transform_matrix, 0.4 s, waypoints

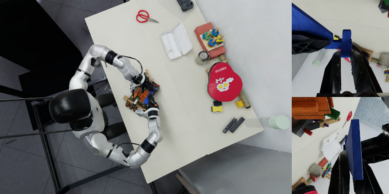R 327 -13 190, 26 87 -41, -27 47 84, 5. L 353 17 194, 52 -48 -71, 25 87 -42, 13. Camera 240 -160 1040, 7 17 -98, 93 -37 0
right matrix: -0.929 -0.268 0.257 0.327 0.104 0.475 0.874 -0.013 -0.356 0.838 -0.413 0.190; gripper: 0.005
left matrix: -0.818 0.252 0.517 0.353 -0.037 0.874 -0.485 0.017 -0.574 -0.415 -0.706 0.194; gripper: 0.013

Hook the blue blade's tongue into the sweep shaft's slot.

right matrix: -0.929 -0.270 0.253 0.327 0.102 0.470 0.877 -0.012 -0.356 0.840 -0.409 0.191; gripper: 0.000
left matrix: -0.819 0.253 0.515 0.352 -0.035 0.874 -0.485 0.016 -0.573 -0.415 -0.707 0.194; gripper: 0.023
